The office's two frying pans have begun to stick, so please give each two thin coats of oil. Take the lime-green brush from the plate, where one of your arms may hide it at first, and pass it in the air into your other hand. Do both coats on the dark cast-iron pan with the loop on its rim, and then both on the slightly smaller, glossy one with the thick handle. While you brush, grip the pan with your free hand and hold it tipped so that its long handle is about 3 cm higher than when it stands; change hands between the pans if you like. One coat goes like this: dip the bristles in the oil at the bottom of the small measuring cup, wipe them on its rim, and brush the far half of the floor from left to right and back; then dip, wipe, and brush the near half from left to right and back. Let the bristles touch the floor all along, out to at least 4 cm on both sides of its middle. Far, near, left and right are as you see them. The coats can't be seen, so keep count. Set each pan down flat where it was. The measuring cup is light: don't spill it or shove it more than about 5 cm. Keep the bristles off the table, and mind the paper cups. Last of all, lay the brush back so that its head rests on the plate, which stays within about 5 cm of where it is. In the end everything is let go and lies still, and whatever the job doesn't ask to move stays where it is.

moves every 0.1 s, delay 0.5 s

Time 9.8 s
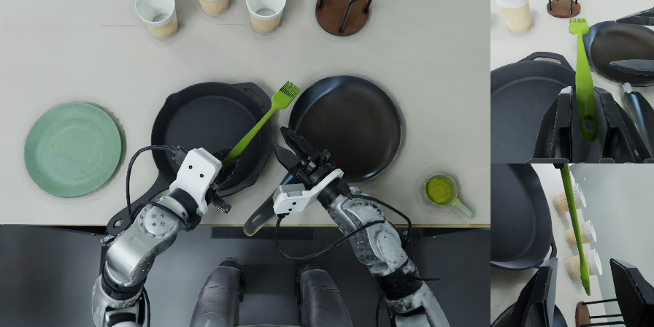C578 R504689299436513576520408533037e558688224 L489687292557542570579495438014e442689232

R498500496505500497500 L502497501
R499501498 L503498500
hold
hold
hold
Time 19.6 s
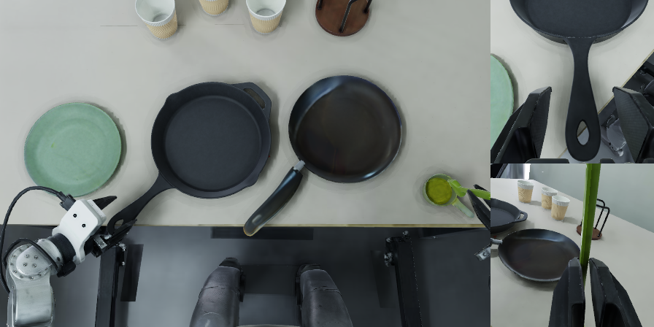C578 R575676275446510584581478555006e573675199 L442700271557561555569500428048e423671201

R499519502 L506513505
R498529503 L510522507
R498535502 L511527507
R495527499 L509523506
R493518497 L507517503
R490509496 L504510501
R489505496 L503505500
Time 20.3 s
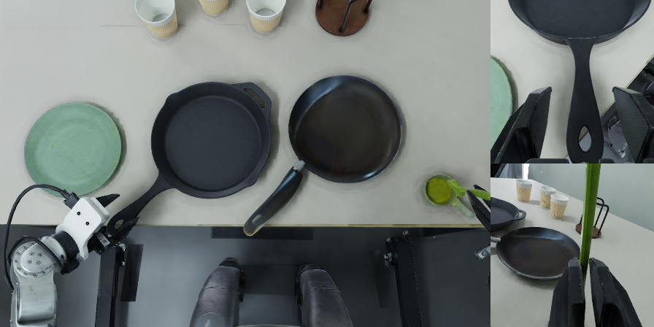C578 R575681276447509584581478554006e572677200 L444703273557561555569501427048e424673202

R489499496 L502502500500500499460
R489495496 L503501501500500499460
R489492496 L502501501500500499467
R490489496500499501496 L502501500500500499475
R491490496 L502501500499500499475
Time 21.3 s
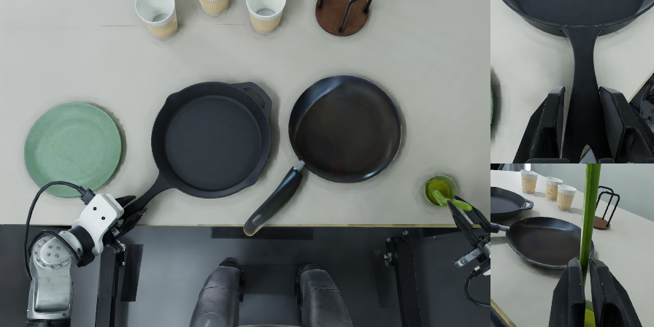C578 R570686272446511584581479555006e569679196 L446709275557561555569501427027e425676204

R495492498 L502485502498500503476
R496491499 L502483503498500503476
R494482501 L501483503499501503476
R491474502 L501484504499501502490
R478477505501497500496 L501488503
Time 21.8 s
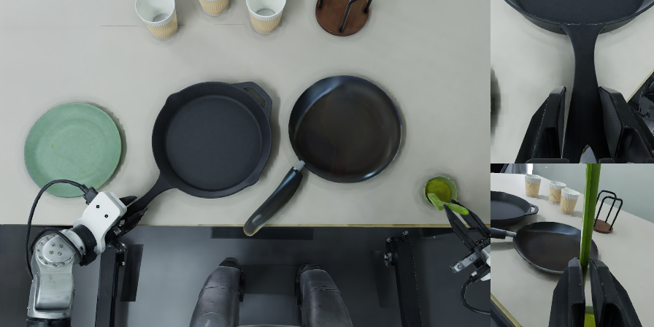C578 R568683271446511583581479555006e569677193 L447709274555565552569500428025e424675205

R467484508501496501496 L501491503
R468491508501496501496 L501492503
R465496508501496500496 L500492503
R462499510501496500496 L500492503
R457501510500495499496 L500492503
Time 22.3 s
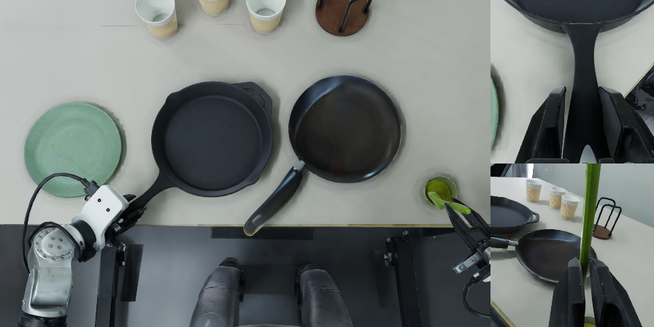C578 R565675271446511583580478556006e570675191 L447705275552570549570499428025e422672207

R470503507499496499496 L501493503
R470504506500496499496 L501495503
R466503508500496499496 L501496503
R458502509501495499496 L500497502
R470503506500497499496 L500498502
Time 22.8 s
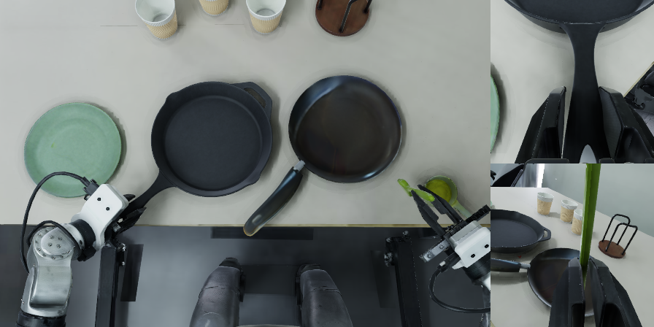C578 R549672276441509580577477560006e571675194 L447705275552570549570499428025e422671207

R470504506500497499496 L500499501
R466503508500496499496
R457502509500495499496
R470504505499497499496
R470505505499497499496
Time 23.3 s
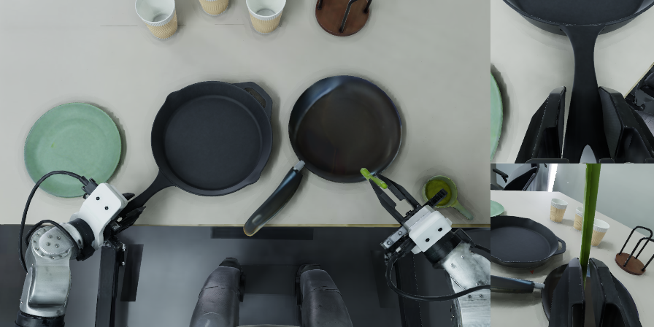C578 R536672280436509576573476564006e571677200 L447703275552569550569499428025e422671208

R466503507500496500496
R457500509501495500496
R469503505500496499496
R469504505500496499496
R465502507501496499496
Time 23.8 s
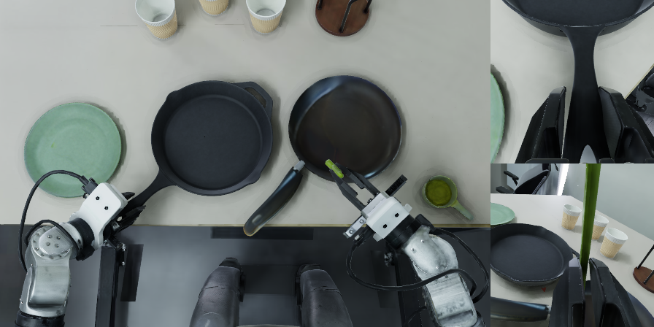C578 R523673283433510573570476567006e571680209 L447703275552569550569500428025e422671208

R458501510502495499496
R471504507500497499496
R471504507500497499496
R466502508501496499496
R457500510502495499496
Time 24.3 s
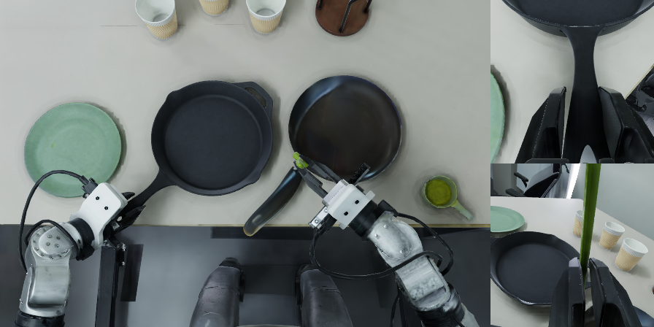C578 R508672287428509569565475572006e567683220 L447703275552569550569500428025e422671208

R470502506501497498496
R470502506501497498496
R465500508502496499496
R456497510502495500496
R469498506502496499496
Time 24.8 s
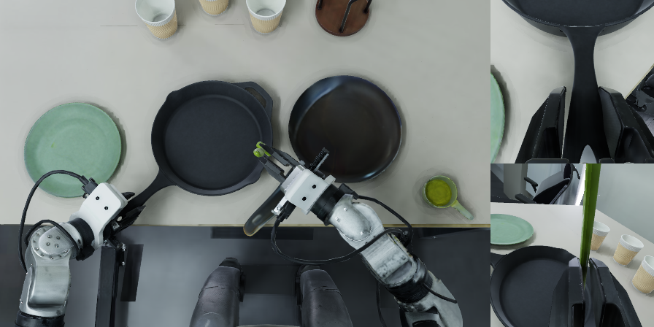C578 R493673291424509564561474575006e559685231 L447703275552569550569500428025e422671208

R469498505503496499496
R463496506503495499496
R456494507504494500496
R467496504503496499496
R471500503503496499496
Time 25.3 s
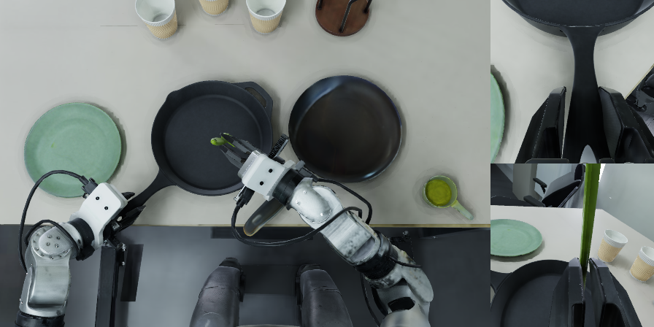C578 R480674295421511561557475578006e549684240 L447703275552569550569500428025e422671208

R472499502504495500496
R471499501504495500496
R475498500504495500496
R478496499504495500496
R482494498504496500496
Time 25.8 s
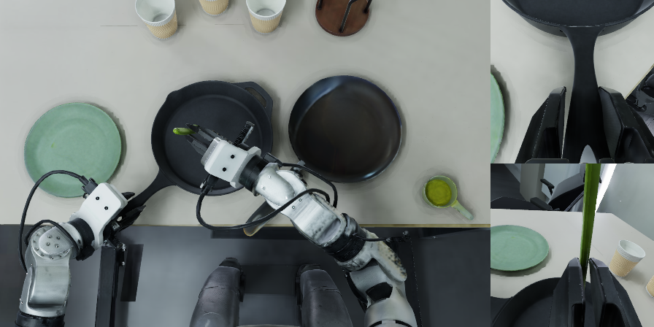C578 R469676299419512558553474580006e540682245 L447703275552569550569500428025e422671208

R485496496504496500496
R487497495504496500496
R487498494504496500496
R487498494504496500496
R487498494504496501496
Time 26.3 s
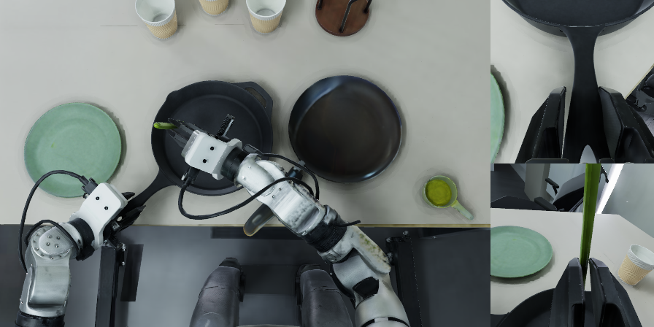C578 R462678302417512555550474582006e535681247 L447703275552569550569500428025e422671208

R488496493504496501496
R489494493504496501496
R490492493504496500496
R490492493504497500496
R490492493504497500496
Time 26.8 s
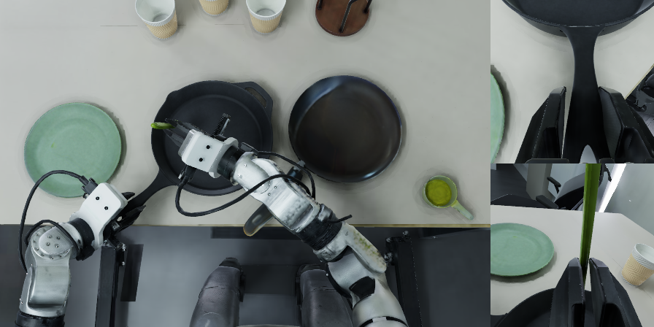C578 R460681303417513554549473583006e533681247 L447703275552569550569500428025e422671208

R490491493504497500496
R492491494503497501496
R495493497
R497496498
R498498499
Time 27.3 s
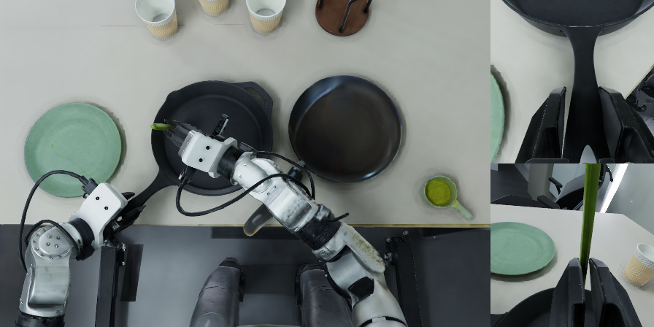C578 R459682302416512553548473583006e533681247 L447703275552569550569500428025e422671208

hold
hold
hold
hold
hold
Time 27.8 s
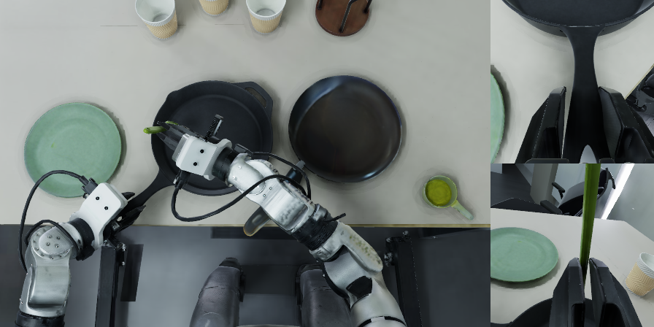C578 R458680301415510551547471583006e532681247 L447703275552569550569500428025e422671208

R501509501
R501517501500501500496
R502523501
R502524501501502499496
R510517501501500499496
R517510500
R527506499500497498496
R534502499500496498496
R537500499500496498496
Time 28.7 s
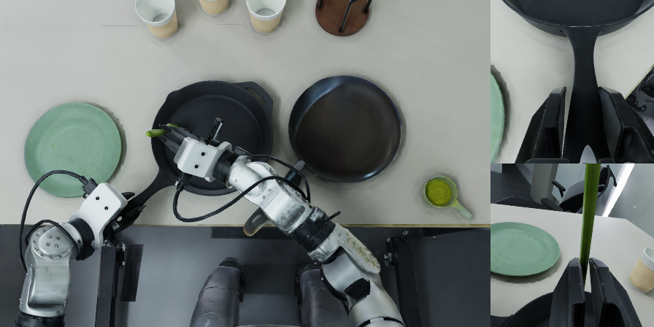C578 R458685301415510552547470583006e533682246 L447703275552569550569500428025e422671208

R538500499499496498496
R538500498499496499496
R538500499499496499496
R531500499499496499496
R526499499500497500496
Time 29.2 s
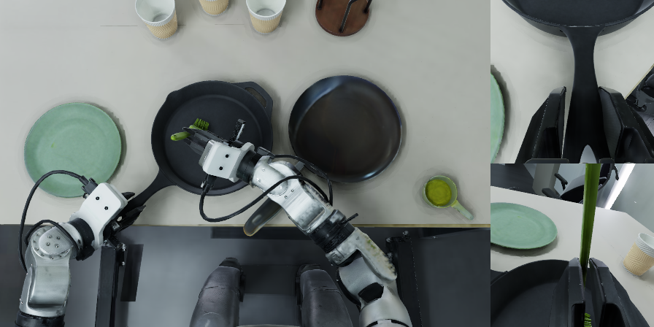C578 R469689301414513549542467584006e540683244 L447703275552569550569500428025e422671208

R508498500
R493498501499502502496
R478498502499504503496
R469499502499505502496
R465498502499505502496
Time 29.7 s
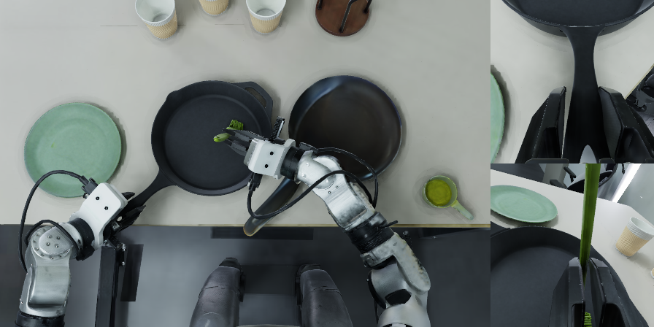C578 R484690300411517543535466587006e549683242 L447703275552569550569500428025e422671208

R464500503499506502496
R465502503499506502496
R465503503499506501496
R472503503499505501496
R478504503499505500496
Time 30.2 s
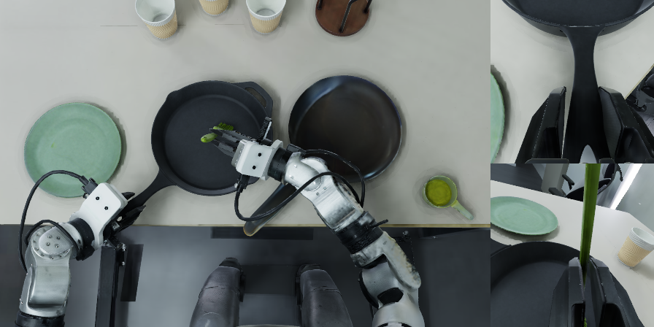C578 R473687300411512545539468586006e543683243 L447703275552569550569500428025e422671208

R490497503499504500496
R497487502499504499496
R505471501499505500496
R510458500499506501496
R523465497498506501496
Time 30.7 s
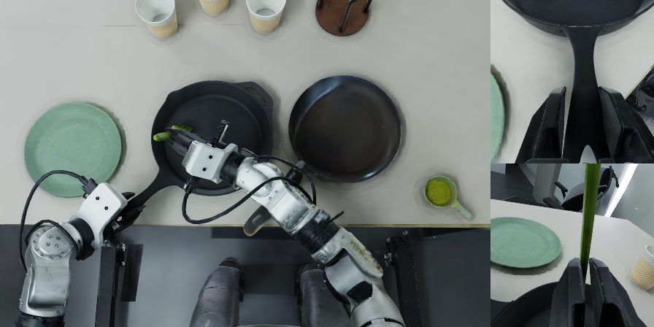C578 R458687301414509551546470583006e532683245 L447703275552569550569500428025e422671208

R534479494498506501496
R533489493498504501496
R533495492499504501496
R536498491499504501496
R541501491499504501496
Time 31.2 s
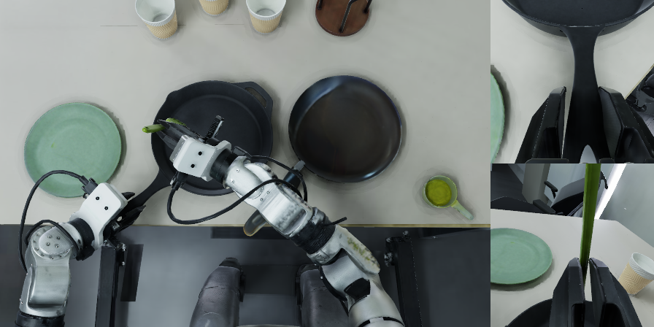C578 R460675301418509557552469580006e533682246 L447703275552569550569500428025e422671208

R529499493499503501496
R528499493500502501496
R533500492499503501496
R541502491499504501496
R528498493500503501496
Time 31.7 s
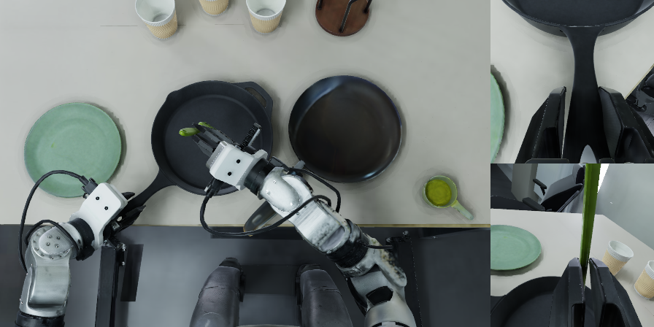C578 R476673298422510562558471576006e544685242 L447703275552569550569500428025e422671208

R528499493500503501496
R533500492499503501496
R542502491499504501496
R528498493
R528497493501503501496
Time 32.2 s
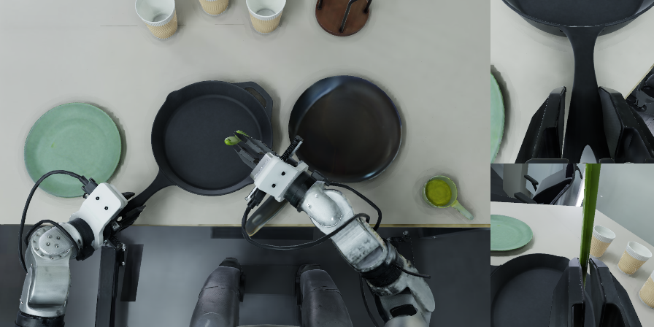C578 R490674295426510566561472574006e554686234 L447703275552569550569500428025e422671208

R533499492500503501496
R542502491499504500496
R529498494
R529498494500503501496
R534500492500504501496
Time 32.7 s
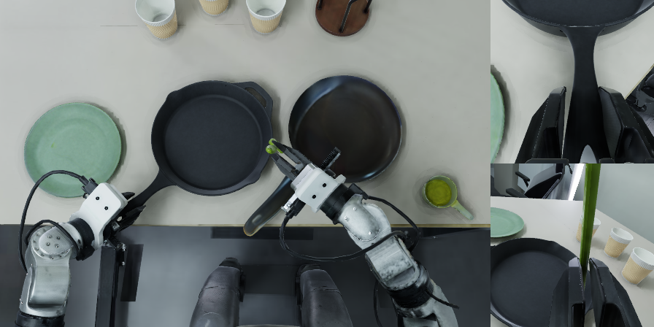C578 R503674291428509569565473571006e561686224 L447703275552569550569500428025e422671208

R543503490499505500496
R531500494
R532500495500503500496
R536502493499503500496
R544504491498505500496
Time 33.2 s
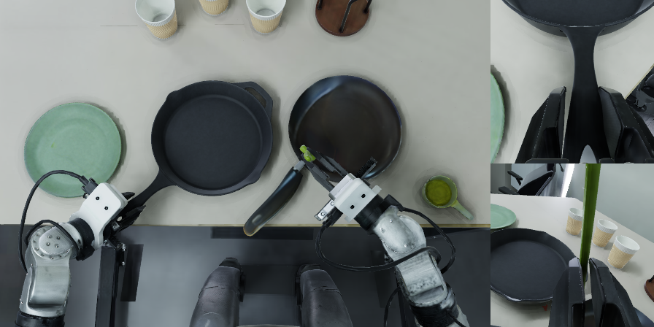C578 R518675288432510572569475568006e566684215 L447703275552569550569500428025e422671208

R532501494499504500496
R532501494499504500496
R536502493499504500496
R544504491498505500496
R533502494499504500496
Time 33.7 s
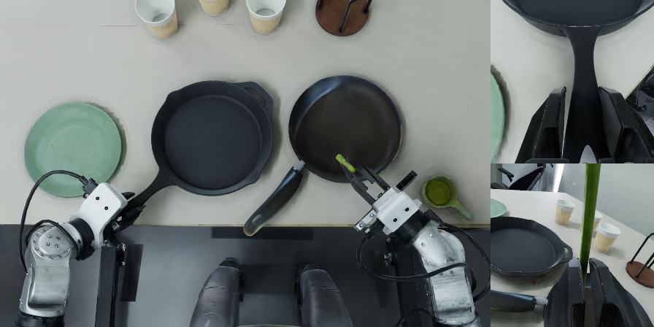C578 R533675284435509575572475565006e569682206 L447703275552569550569500428025e422671208

R533502493498504500496
R538502492498504500496
R546503490498505501496
R534501492499504500496
R531502492498504500496
